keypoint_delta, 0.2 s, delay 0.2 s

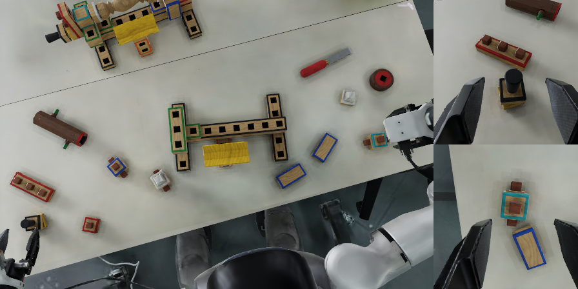R 375 750 153, -26 97 -3, -24 -4 97, 51. L -398 753 -53, -3 48 88, 100 -2 4, 54. Camera 834, 0 99 17, 100 0 0

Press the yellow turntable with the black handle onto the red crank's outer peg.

R507516499493498502504501495 L507510490490504503482502493
